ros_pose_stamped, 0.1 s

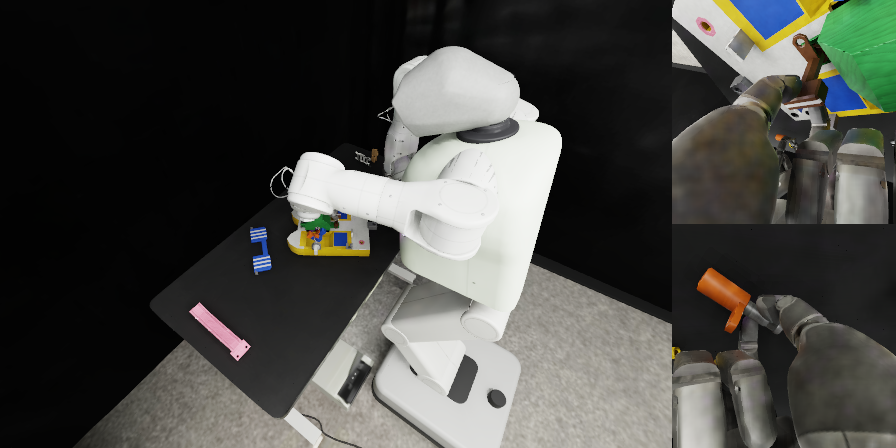R 322 -333 34, -21 3 -98, -38 92 11, 8, tips -40 -87 192, -40 -102 193, -24 -79 96, -4 -83 91, 16 -88 80. L 409 -25 98, -22 -15 -96, 60 -80 -1, 16, tips -41 82 194, -41 104 193, -25 76 100, -5 79 94, 14 83 85. Camera -22 656 935, 36 -57 -74, -84 -54 0
right_pose: {position: {x: 0.3216, y: -0.3330, z: 0.0343}, orientation: {x: 0.196, y: -0.975, z: -0.037, w: 0.098}}
right_gripper: {position: 0.0082}
right_thumb: {thumb_x: -0.0396, thumb_y: -0.0873, thumb_z: 0.1921}
right_index: {index_x: -0.0399, index_y: -0.1024, index_z: 0.1932}
right_middle: {middle_x: -0.0239, middle_y: -0.0786, middle_z: 0.0961}
right_ring: {ring_x: -0.0044, ring_y: -0.0827, ring_z: 0.0905}
right_little: {little_x: 0.0164, little_y: -0.0881, little_z: 0.0797}
left_pose: {position: {x: 0.4093, y: -0.0251, z: 0.0983}, orientation: {x: 0.941, y: 0.312, z: -0.130, w: 0.035}}
left_gripper: {position: 0.0158}
left_thumb: {thumb_x: -0.0414, thumb_y: 0.0815, thumb_z: 0.1943}
left_index: {index_x: -0.0412, index_y: 0.1041, index_z: 0.1934}
left_middle: {middle_x: -0.0249, middle_y: 0.0765, middle_z: 0.0995}
left_ring: {ring_x: -0.0047, ring_y: 0.0787, ring_z: 0.0942}
left_little: {little_x: 0.0141, little_y: 0.0825, little_z: 0.0846}

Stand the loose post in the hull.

right_pose: {position: {x: 0.3346, y: -0.3273, z: 0.0374}, orientation: {x: 0.162, y: -0.982, z: -0.066, w: 0.076}}
right_gripper: {position: 0.0000}
right_thumb: {thumb_x: -0.0398, thumb_y: -0.0870, thumb_z: 0.1923}
right_ring: {ring_x: -0.0043, ring_y: -0.0825, ring_z: 0.0907}
right_little: {little_x: 0.0163, little_y: -0.0882, little_z: 0.0796}
left_pose: {position: {x: 0.4094, y: -0.0250, z: 0.0984}, orientation: {x: 0.940, y: 0.313, z: -0.131, w: 0.035}}
left_gripper: {position: 0.0162}
left_index: {index_x: -0.0412, index_y: 0.1040, index_z: 0.1934}
left_ring: {ring_x: -0.0048, ring_y: 0.0787, ring_z: 0.0941}
